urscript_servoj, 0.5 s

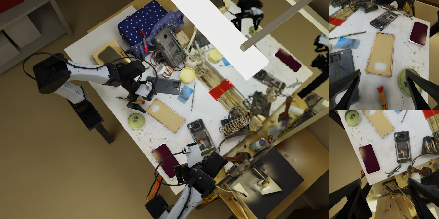R joints 13 65 59 -69 -20 -53, 199 -205 171, 15 38 -91, 93 -36 0, 97. L joints -17 77 30 -10 36 37, 244 129 68, 24 -69 -68, -92 -39 7, 98. Camera 22 -255 1338, 19 24 -95, 79 -62 0
servoj([0.2254, 1.1402, 1.0271, -1.2103, -0.3452, -0.9295]) # right
rq_move(2) # right
servoj([-0.3041, 1.3482, 0.5272, -0.1757, 0.6273, 0.6435]) # left
rq_move(1) # left

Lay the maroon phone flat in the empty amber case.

servoj([0.5216, 1.1547, 0.7935, -0.9819, -0.2800, -0.8579]) # right
rq_move(0) # right
servoj([-0.2269, 1.1368, 0.6972, -0.5769, 0.4841, 0.5422]) # left
rq_move(0) # left
